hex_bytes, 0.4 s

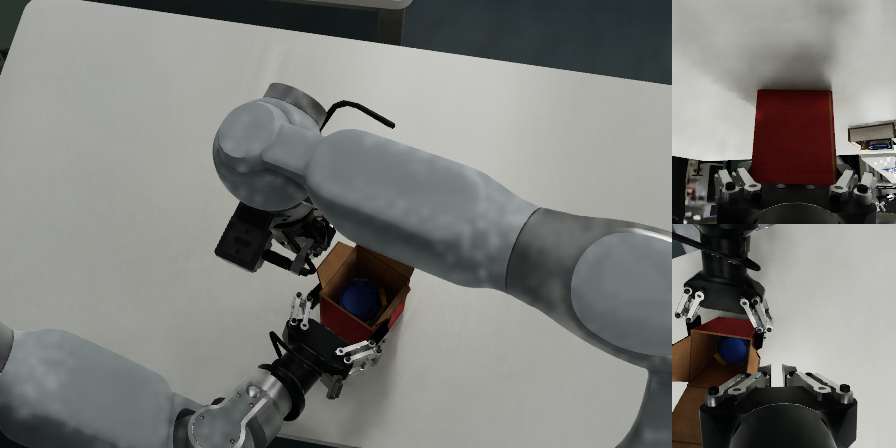R -38 1044 398, 8 99 6, -89 4 46, 12. L 34 1130 370, 54 41 74, -81 1 59, 79. Camera 1204, 0 92 38, 100 0 0

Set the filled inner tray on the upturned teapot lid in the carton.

7B398480775C96FB38DEB800800800800800800324
